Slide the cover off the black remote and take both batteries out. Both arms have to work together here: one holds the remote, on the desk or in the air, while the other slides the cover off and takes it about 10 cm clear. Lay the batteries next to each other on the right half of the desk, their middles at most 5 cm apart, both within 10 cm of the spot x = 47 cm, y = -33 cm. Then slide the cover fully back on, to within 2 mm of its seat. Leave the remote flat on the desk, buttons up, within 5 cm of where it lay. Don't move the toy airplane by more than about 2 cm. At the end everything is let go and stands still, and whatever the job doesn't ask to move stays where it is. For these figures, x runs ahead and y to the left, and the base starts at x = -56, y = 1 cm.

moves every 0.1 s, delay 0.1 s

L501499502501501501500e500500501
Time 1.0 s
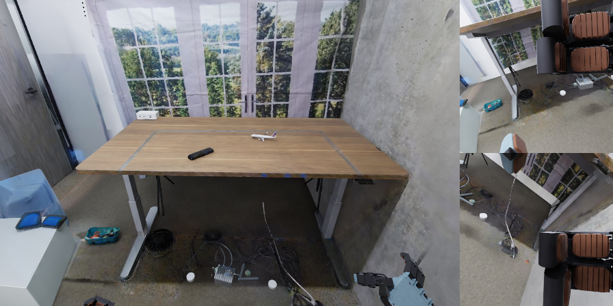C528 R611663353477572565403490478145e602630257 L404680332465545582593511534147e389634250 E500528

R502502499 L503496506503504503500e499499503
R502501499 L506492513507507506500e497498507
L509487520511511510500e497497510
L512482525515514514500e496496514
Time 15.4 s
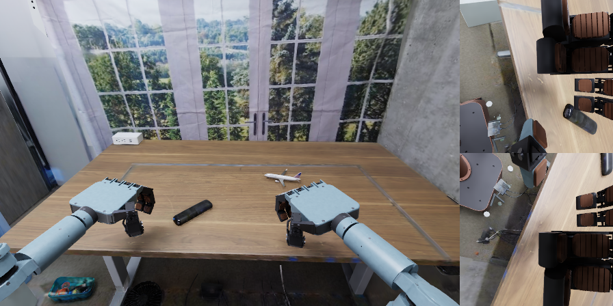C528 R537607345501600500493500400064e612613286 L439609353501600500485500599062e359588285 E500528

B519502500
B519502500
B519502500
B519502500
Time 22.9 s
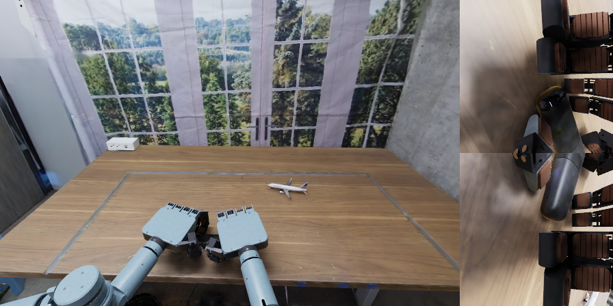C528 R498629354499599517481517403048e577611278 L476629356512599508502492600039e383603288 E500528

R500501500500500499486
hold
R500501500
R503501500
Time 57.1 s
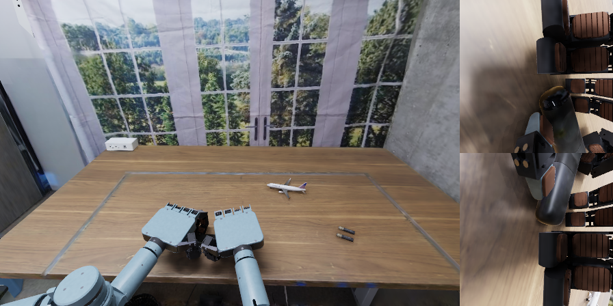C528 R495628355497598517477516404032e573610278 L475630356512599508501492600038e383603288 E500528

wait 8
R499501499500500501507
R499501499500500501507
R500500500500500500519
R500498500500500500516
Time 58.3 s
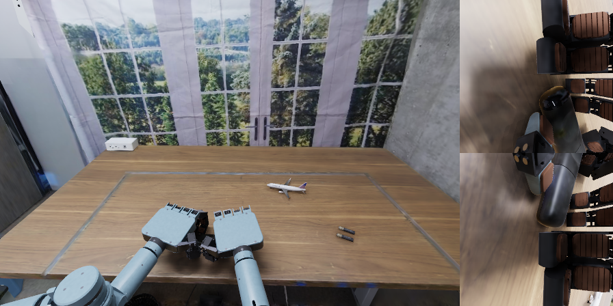C528 R495629354496598517477516404041e573610278 L475630356512599508501492600038e383603288 E500528

R502493500500500500519
R505488500500500500514
R512481500500500500506 L500500500
R519477500 L500499500
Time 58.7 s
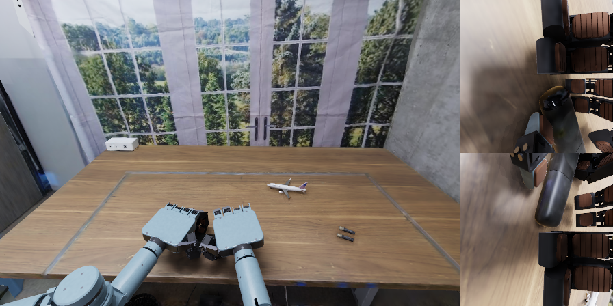C528 R496625353496599517478515404061e575610279 L475630356512599508501492600038e383603288 E500528

R529477501500501502500 L501493500
R538479501499501504500 L501487500
R534481500498501511500 L505481498499499494490
R526481499497501517500 L509476498498498489490
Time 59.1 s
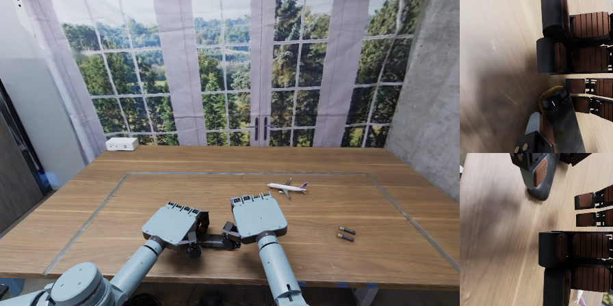C528 R508616353491598516477513404061e586611281 L476627355513599507502493600038e383602289 E500528

R518481497496501522513 L515479496496498482490
R512481497496501526513 L520482494494497476490
R511482498495502526506 L522485493493496474490
R511481498495502527500 L523486493492496472490
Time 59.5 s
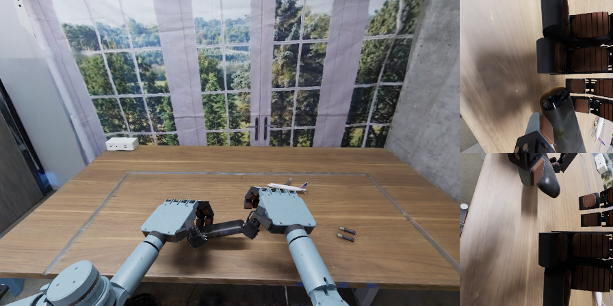C528 R515606352453588510473496404073e595616277 L484618353545589500496502600038e388608285 E500528

R509480497495501527500 L523487492492496472490
R510482497495502526500 L523486493493495472490
R510481497495502527500 L523486492492495472490
R510481497495501527500e504508488 L523487492492496473490
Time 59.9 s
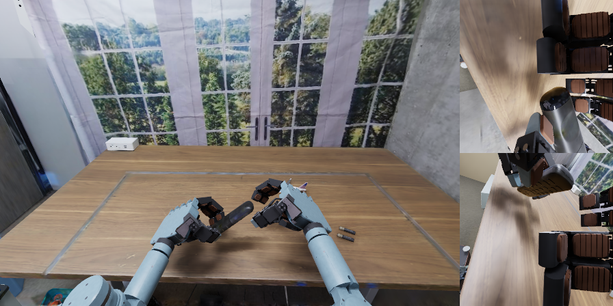C528 R519598351425565506476481405073e598620272 L493612350575566495494515599038e397616278 E500528

R509481497496501527500 L524486493493496472490
R509482497496502526500 L524486492493496472490
R509483497495502525500 L524487492492496473490
R508483497495501525500 L524487493492496473490
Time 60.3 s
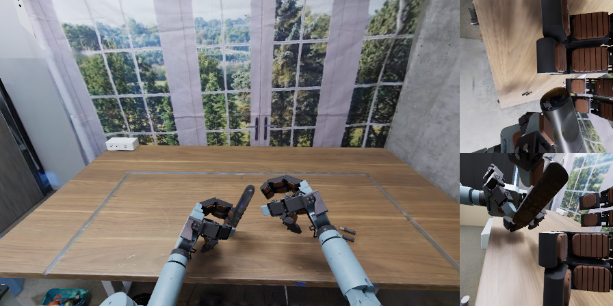C528 R523590350405530505485466407073e598623266 L502606347596528495497529596038e412622269 E500528

R505488498497501518500 L523487493493496474490
R503493499498501511500 L522487492493496475490
R502497500499500505500 L516491494494497482490
L511494496496498488490
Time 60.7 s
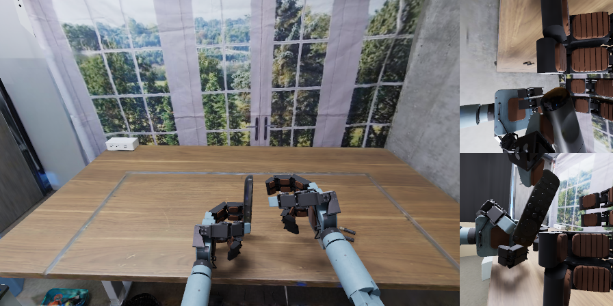C528 R525585349400506505493460409073e596625263 L512599344599487500505539592038e428622260 E500528

L505497499499499494490
L502499500
hold
hold
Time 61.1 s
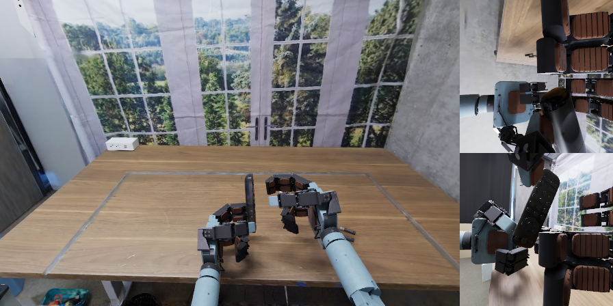C528 R525584349400506504494460409073e595625262 L513599344598482501506540591038e431621259 E500528

hold
R496500499
R491500499
R483500499500500499500
R478500499
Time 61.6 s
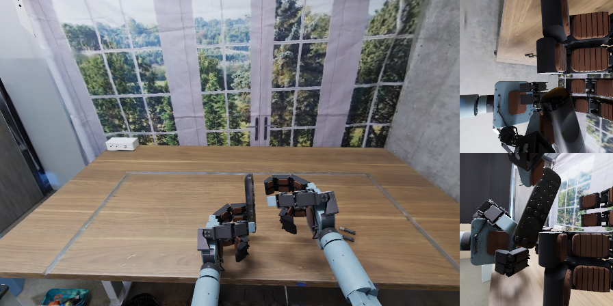C528 R522585349400506505493460409073e593625263 L513599344598482501506540591038e431621259 E500528

R478500500
R480501501
R486501501
R492500500
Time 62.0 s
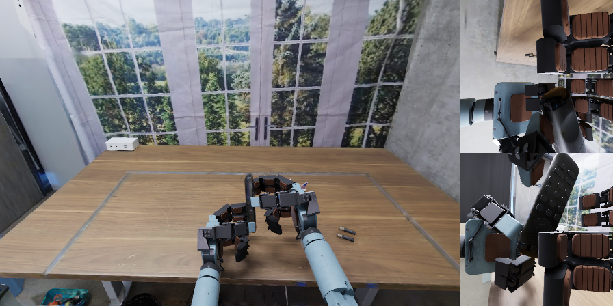C528 R514585349400507505493460409073e587624264 L513599344598482501506540591038e431621259 E500528

R497500500500500499482
R499500501500500499483
R500500501500500500469
R500500501500500500474
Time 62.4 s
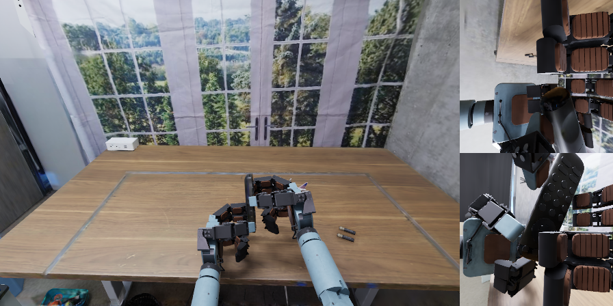C528 R513585350400508505492460409047e586623265 L513599344598482501506540591038e431621259 E500528

R500500501500500500475
R500501501500500500477
R500501500500500500477
R500500500500500500477
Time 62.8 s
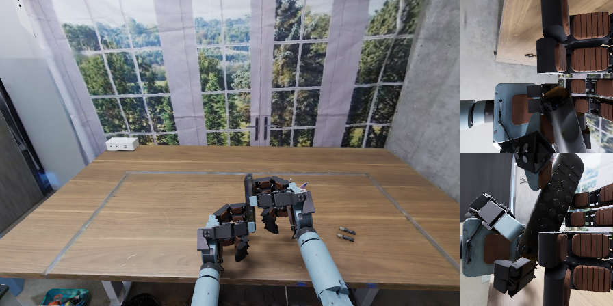C528 R513585350400507505493460409040e586623265 L513599344598482502506541591038e431621259 E500528

hold
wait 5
L500500500500500501514
L500500500500500500512
L496501500500500500540
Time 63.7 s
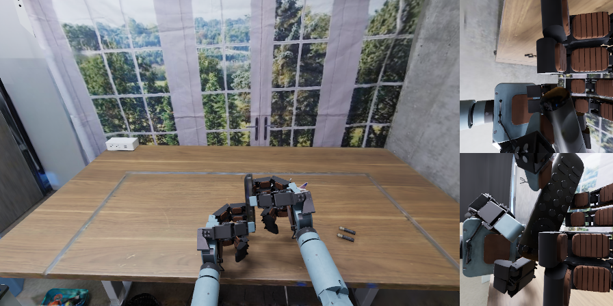C528 R513585350400507505493460409040e586623265 L513599344598482502506540591040e431621259 E500528

L492502500500500501530
L479503500500500500514
L469505499
R498501501501500499490 L461505499
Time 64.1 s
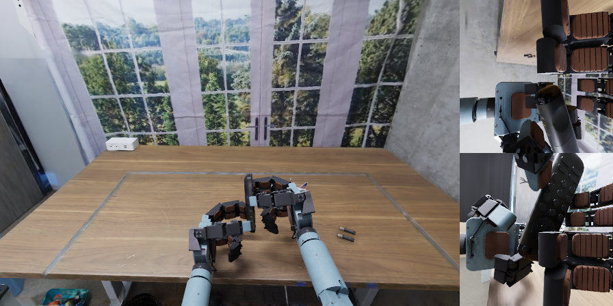C528 R513585350400507505493460409040e586623265 L507599343598482501506540592069e425623259 E500528

R497502501501499497490 L457504498
R491508503502496490490 L453499497
R485512505504494485490 L451494497
R481514508506493481490 L452490497
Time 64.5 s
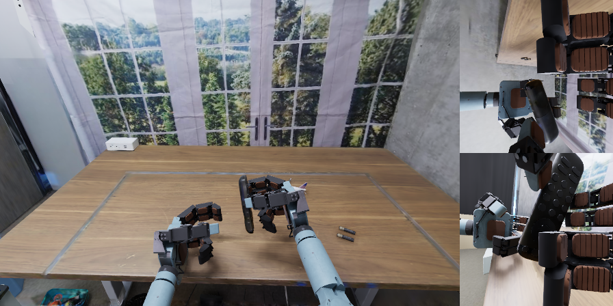C528 R509588351402517501493463407040e587622268 L489599343598482501507540591069e408627258 E500528

R477516508506492478490 L454490497
R477517508506491477490 L467493497
R477517509507491477490 L478495498e474493507
R477516509507491477490 L490498499e485494508
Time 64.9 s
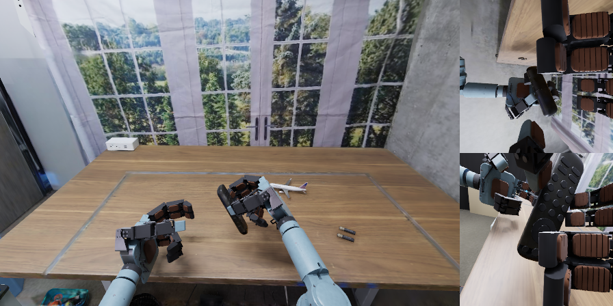C528 R499595354413549492494474404040e589616276 L472597342598482502506540591069e392627259 E500528

R477516509506491477490 L498499500
R476516509506491477490
R476516509507491477490
R476516508507491477490
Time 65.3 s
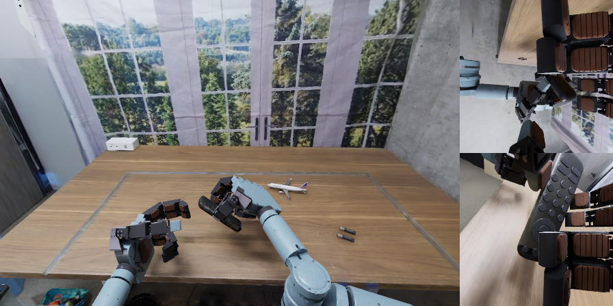C528 R490604358438578488500484401039e587608285 L471596341598482501506540591069e389625261 E500528

R476515508507491477490
R475515508506491477490
R475515508506490477479 Le497497506
R476515508506491478491 Le496496507
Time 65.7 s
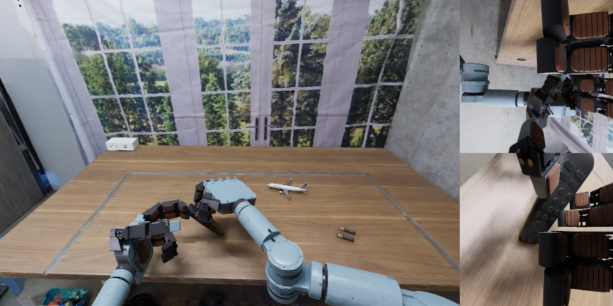C528 R480611362471595489509492401011e579597291 L470597342598483503505541591069e389625261 E500528

R477517507506492479509e464482495
R484509501504494489500e476493493
R500500500500500500500
R500500500500500500500 L500500500
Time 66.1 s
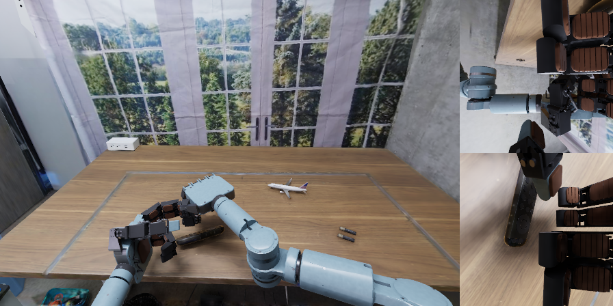C528 R474616365494600495516496401008e569590291 L470597342599483503504540591070e388624263 E500528

R497501500
hold
hold
hold
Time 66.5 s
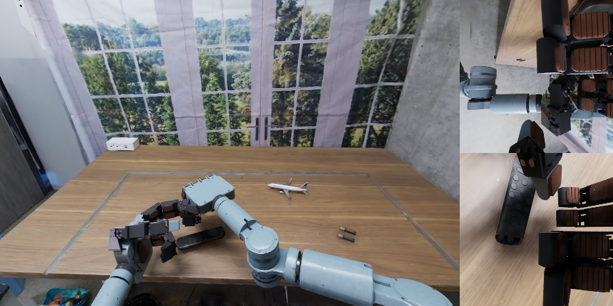C528 R474616365495600495516495401008e569590291 L469597342599483503504541591070e387624263 E500528

L493497501
L486494501
L471490506
L459488511
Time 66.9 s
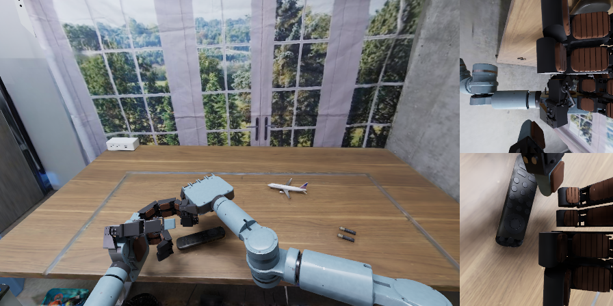C528 R473616364495600494516495401008e569590291 L466595342598482501506541591070e382622264 E500528

R500500499 L450487518
L445487523
R501501495500497499516e503507497 L444488525e445452507
R502502492500496498516e507509498 L446489525e451451501
